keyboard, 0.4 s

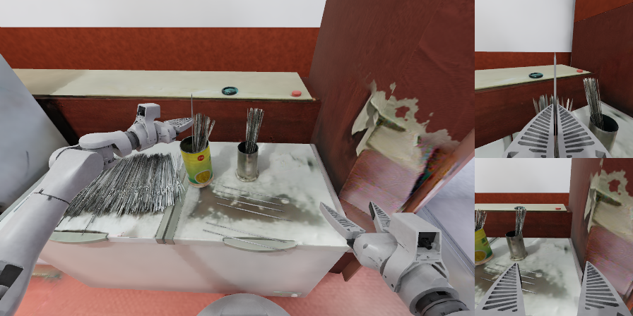R 285 430 289, 0 36 93, 100 0 0, 119. L -189 393 661, 52 23 82, 85 -3 -53, 3. Base. Camera 715, 0 67 75, 100 0 0

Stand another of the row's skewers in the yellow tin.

L> a4 f35 s7 x3
